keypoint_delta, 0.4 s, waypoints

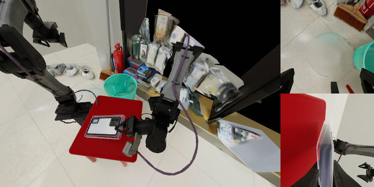R -59 403 143, -92 40 6, -40 -91 -4, 14. L -488 272 589, -10 87 48, 99 2 17, 90. Camera 892, 6 76 65, 100 -8 0

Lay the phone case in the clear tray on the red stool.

R500495496492484489504510493 L500500500
